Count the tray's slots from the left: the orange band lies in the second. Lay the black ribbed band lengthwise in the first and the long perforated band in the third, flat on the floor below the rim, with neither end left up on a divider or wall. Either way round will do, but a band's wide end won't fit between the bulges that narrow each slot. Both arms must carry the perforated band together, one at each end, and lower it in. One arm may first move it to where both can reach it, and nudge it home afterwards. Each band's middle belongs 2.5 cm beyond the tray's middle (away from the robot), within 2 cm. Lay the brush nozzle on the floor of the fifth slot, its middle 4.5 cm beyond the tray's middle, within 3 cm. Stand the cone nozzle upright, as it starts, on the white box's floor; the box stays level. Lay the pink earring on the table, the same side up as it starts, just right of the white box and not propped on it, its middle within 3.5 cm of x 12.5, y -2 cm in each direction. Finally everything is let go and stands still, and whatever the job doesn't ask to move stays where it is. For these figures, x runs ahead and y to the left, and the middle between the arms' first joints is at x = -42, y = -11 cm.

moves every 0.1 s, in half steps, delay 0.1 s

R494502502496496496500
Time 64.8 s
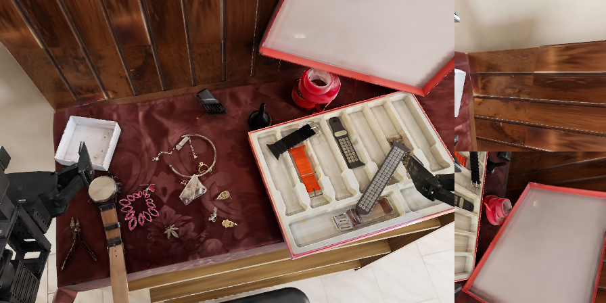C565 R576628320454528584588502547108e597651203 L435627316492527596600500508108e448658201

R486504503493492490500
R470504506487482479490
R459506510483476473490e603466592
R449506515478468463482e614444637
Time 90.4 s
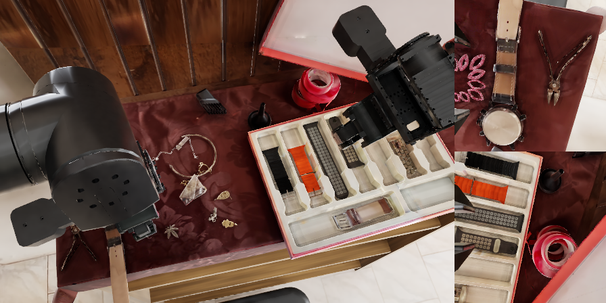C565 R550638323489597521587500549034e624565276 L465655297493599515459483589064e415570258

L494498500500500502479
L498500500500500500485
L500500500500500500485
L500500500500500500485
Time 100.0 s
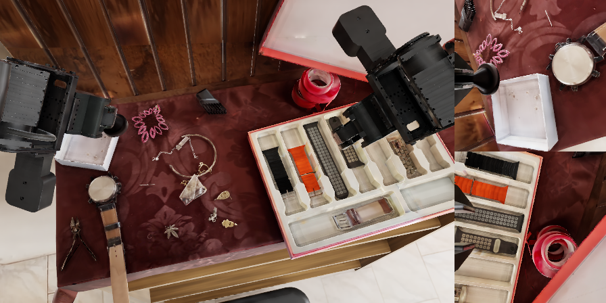C565 R550638323489597521587500549034e624565276 L450637331516587547405500531009e400577243

L432502492
L462504496
L482504499
hold
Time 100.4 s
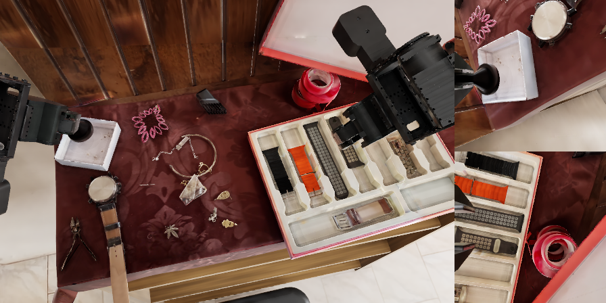C565 R550638323489597521587500549034e624565276 L438639329515587548405500531009e396577237

hold
L502496502
L502496502
L502496502
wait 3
L500506500
L500514500
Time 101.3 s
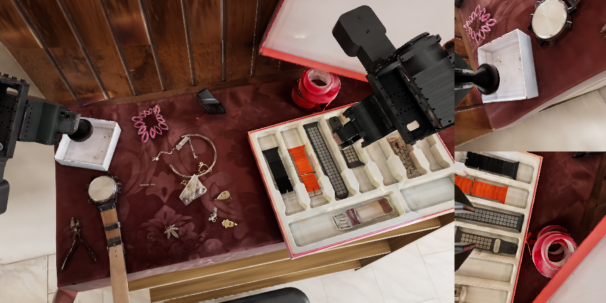C565 R550638323489597521587500549034e624565276 L438639329516586548405500531009e396578237

L500526498
L500536498
L500536496
L500532496
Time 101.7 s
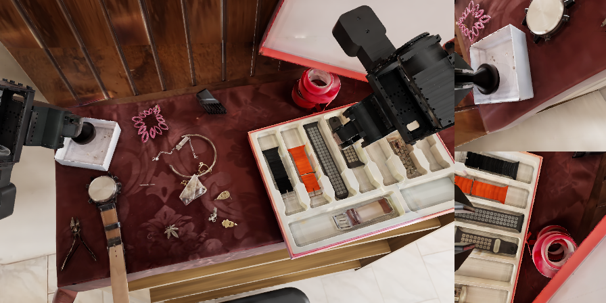C565 R550638323489597521587500549034e624565276 L438643330516586548405500530009e396580236

L500522496
L500514496
L500508498498500502522
L500504500498500502522
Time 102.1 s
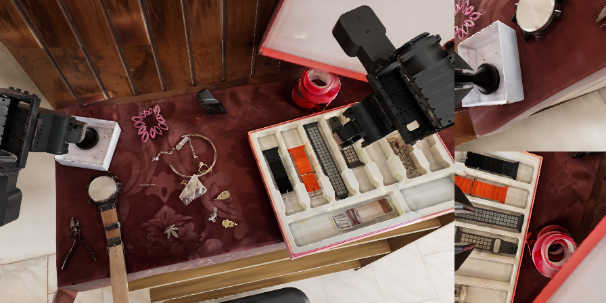C565 R550638323489597521587500549034e624565276 L438647329516586548405500530010e395581236

L498502500500500500518
L498502500500500500506
hold
hold
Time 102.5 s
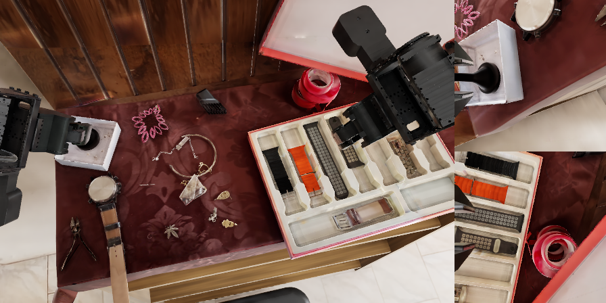C565 R550638323489597521587500549034e624565276 L438647329516586548405500531029e395581236

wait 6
R490502503502500502500 L498492496
R479502509 L498486494
R459504518506496504500 L495470488
R442506527510494507500 L495458482
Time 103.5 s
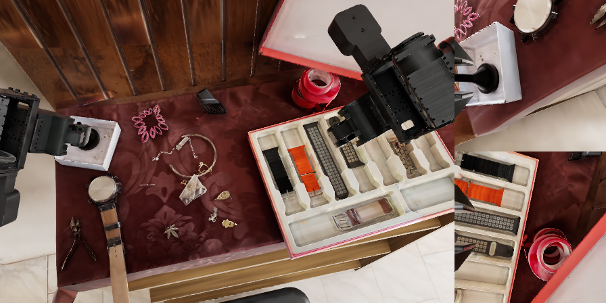C565 R547638325487597523587500549034e622565278 L438646328516587547405501531029e395580236

R424510532512494509500 L486452469
R412512537514492509500 L480452457
R406514539514492509506 L473460442
R404514541514492509506e443522543 L470466436
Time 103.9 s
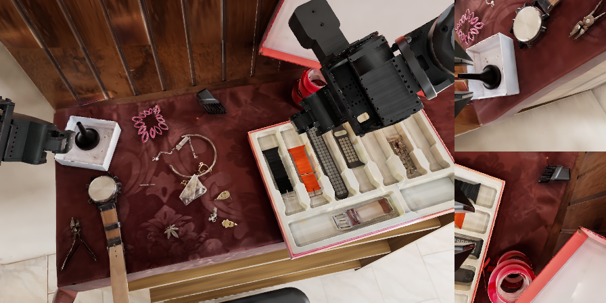C565 R531640332480593531585501553035e614565284 L434638320516587547405501530029e392578229

R404514541513492511506e444530541 L469474440
R402514539513492511500 L475476449
R404514539513492511500 L486482463
R404514539513492511500 L491486477
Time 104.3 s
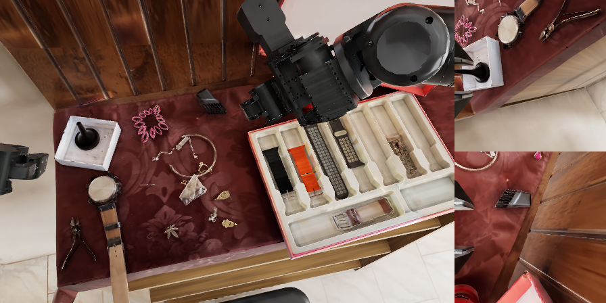C565 R512642341471587540582500558041e602569292 L428633309515587547405500530029e388578217

R420514534512492509500 L497492490
R430512526510494507500 L500494496
R453508519506496504500e467524512
R467506512504498502500e477522509
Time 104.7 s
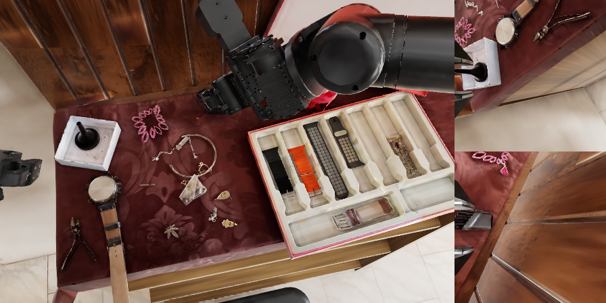C565 R496644348465582545579500562041e592572296 L427632306515587547405500530029e388578215

R484504507
R492502500
hold
hold
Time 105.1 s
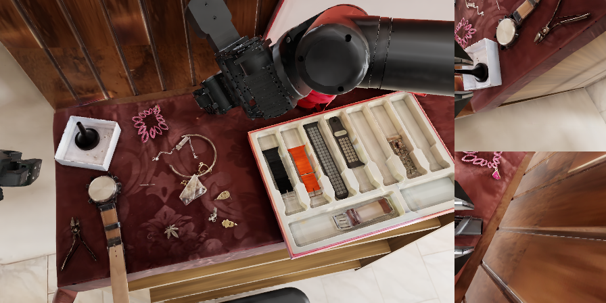C565 R493644349464581546578500562041e589574297 L428632306516587548405500531029e388578215

hold
R498510500500498502500
R498522500
R498538498498496500500
R498550496
R500538498
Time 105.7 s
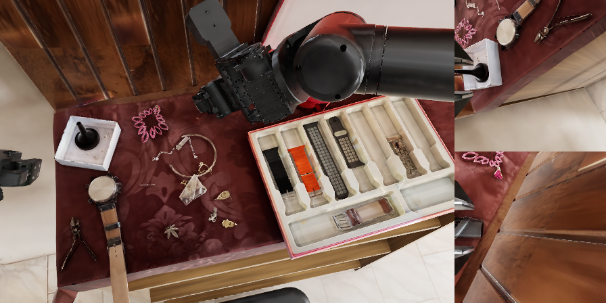C565 R493649349462581545577500564041e589576298 L428632306516587548405500531029e388578214

R500524498
R500510500500500500472
R500506500500498500472
R500502500500498500481
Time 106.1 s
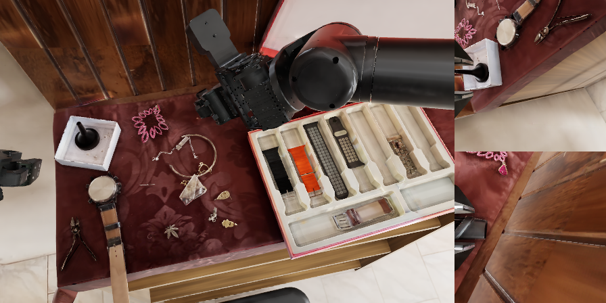C565 R492653349462581545577501564029e588579298 L428632306516587548405500531029e388578214

R502502500500500500489
R502502500500500498489
R502502500500500498489
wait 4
R500494498
R500484498
R506470496
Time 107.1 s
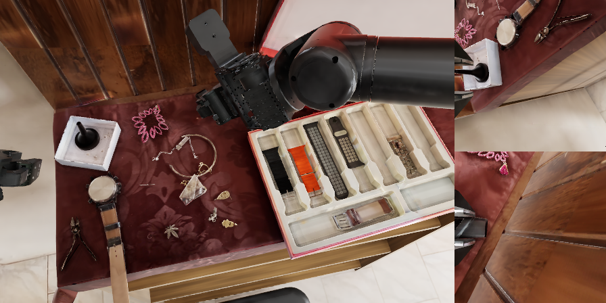C565 R493653349463581545577500564025e589578298 L428632306516587548405500531029e388578214

R512458497502502502490
R533456488502506502490
R550460475500508502490
R572472466500512502490
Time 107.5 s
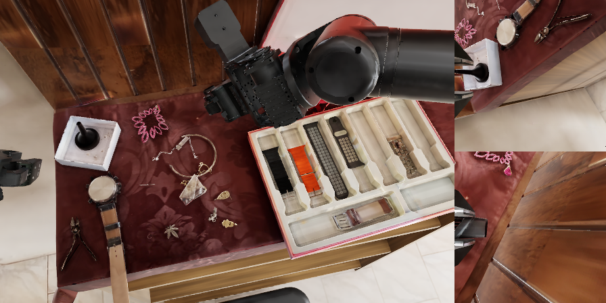C565 R498647347464582546578500562025e595576296 L428632306516587548405500531029e388578214

R586482459502514502490
R597490453500514502490e599526451
R599494451500514502490e597530443
R598496459500514502490
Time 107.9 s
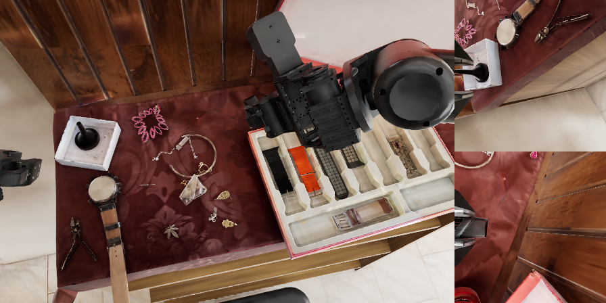C565 R517644338469581549584499554025e612577288 L428632306516587548405500531029e388578214

R600496466500514502490
R603494478502516502490
R607496486502518502490
R608498496500520500490
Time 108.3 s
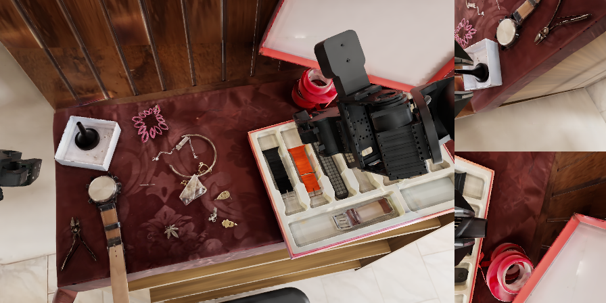C565 R538644332474581552590500544025e629580273 L428632306516587548405500531029e388578214

R608498500500518500490
R592500503502516502490
R578504504502514502490
R550514501500508500490
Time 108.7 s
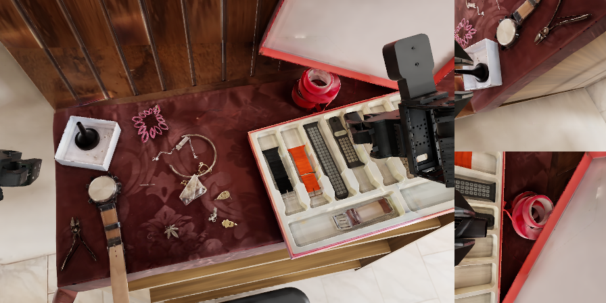C565 R559644332481581555595500533025e639582259 L428632306516587548405500531029e388578214

R530520500
R512520499
R504520500
R500514502
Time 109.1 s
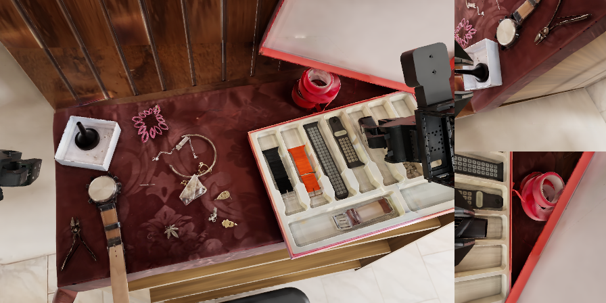C565 R565648332482581556595500530025e641583255 L428632306516587548405500531029e388578214

R500508502
R498502502502502502516
R498500502502502502516
R498498500500500500512
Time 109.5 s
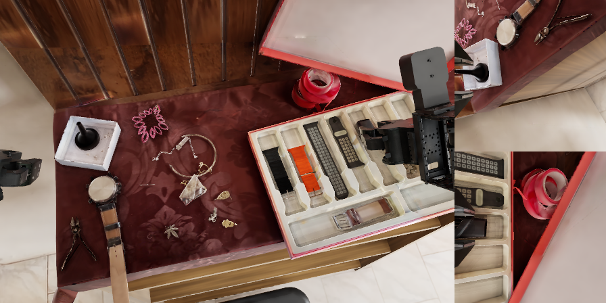C565 R565650332482581556595500530032e641583255 L428632306516587548405500531029e388578214

hold
hold
R500496502
hold
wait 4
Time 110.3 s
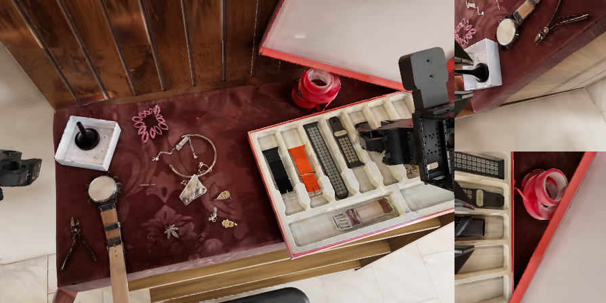C565 R565650332483581556596500530040e641583255 L428632306516587548405500531029e388578214

R500492500
R500484500
R500466494
R503452484500498500500
R506442466502492500500
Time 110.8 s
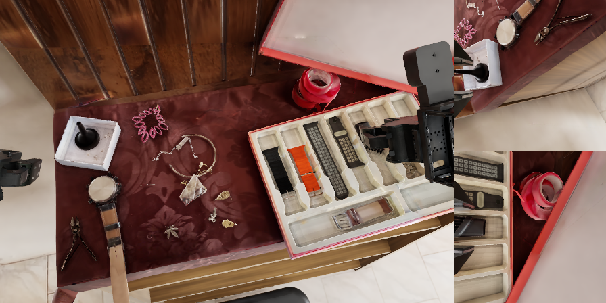C565 R565645331482581555595500530040e642583253 L428632306516587548405500531029e388578214

R511440453502490500500
R513442443502490500500
R513446441502490500500
R510462457502494500500
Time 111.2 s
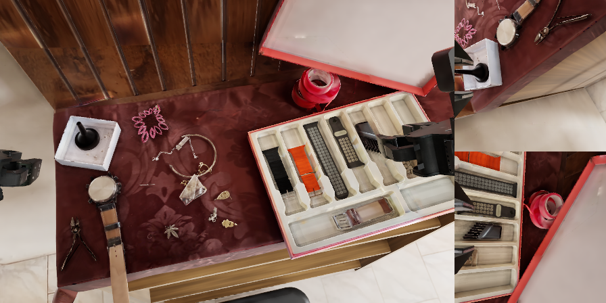C565 R567634320478582554593500537040e645582244 L428632306516587548405500531029e388578214

R507474474502496500500
R503488486
R500494496
hold
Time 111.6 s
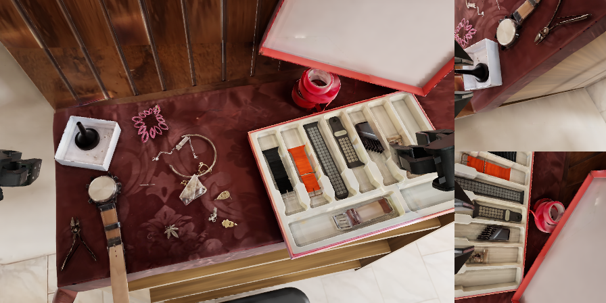C565 R568630315477581554592500539040e646583239 L428632306516587548405500531029e388578214

hold
hold
hold
hold
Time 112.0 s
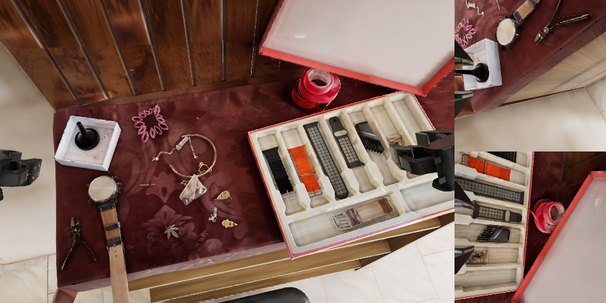C565 R568630315477581554592500539040e646583239 L428632306516587548405500531029e388578214

hold
hold
hold
hold
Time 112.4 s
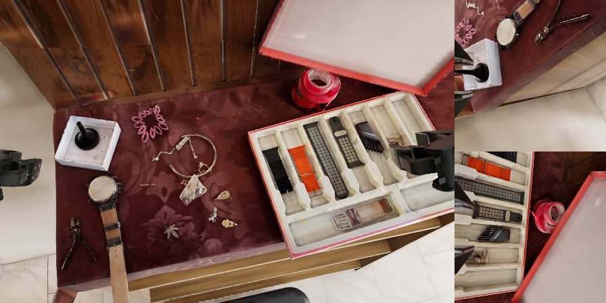C565 R568630315477581554592500539040e646583239 L428632306516587548405500531029e388578214

hold
hold
hold
hold
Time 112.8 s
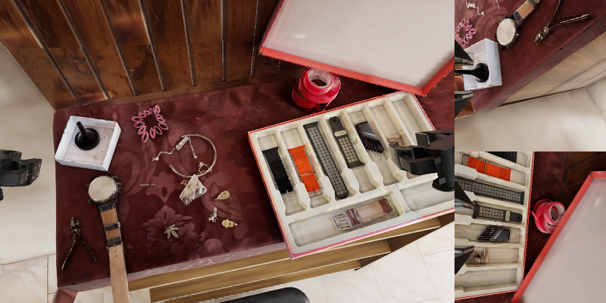C565 R568630315477581554592500539040e646583239 L428632306516587548405500531029e388578214

done
